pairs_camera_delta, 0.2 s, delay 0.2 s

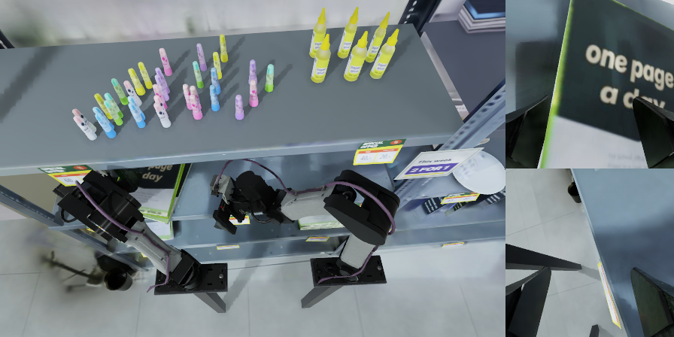R -97 137 938, -83 14 54, 24 -78 58, 87. L -421 29 1013, 18 -62 77, 91 -18 -37, 87. Camera 931, -1 -50 -87

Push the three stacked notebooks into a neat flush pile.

R: position x=-72 y=-31 z=+9 rotation rx=+9.1 ry=-6.8 rz=+6.7 | L: position x=+0 y=+0 z=+0 rotation rx=+0.0 ry=+0.1 rz=+0.0
